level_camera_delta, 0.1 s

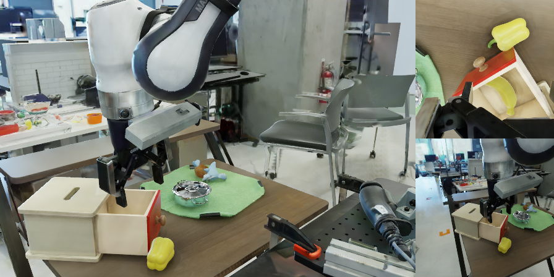R -125 312 633, 6 99 14, -63 14 -77, 89. Camera 448, 0 30 95, 100 0 0

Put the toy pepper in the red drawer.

R500503495501505502500
